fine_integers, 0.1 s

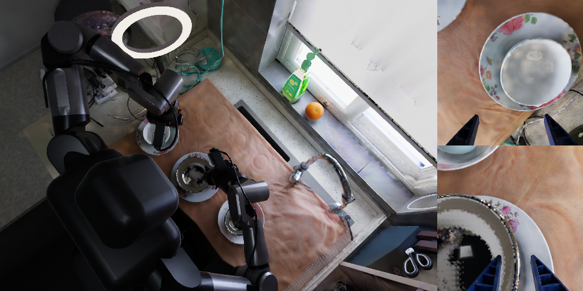R 294 25 68, -4 68 -74, 99 -9 -14, 27. L 250 236 168, -11 11 -99, -70 70 15, 59. Camera 167 -181 1129, 19 23 -96, 78 -63 0
29408,2531,6769,-18769,-16311,-5879,2737,25023,23640,16817,11731,-28427,-2150,5869

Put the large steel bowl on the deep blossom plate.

29521,1023,8592,-18784,-16315,-5881,2790,25044,23661,16804,11736,-28420,-2150,5968
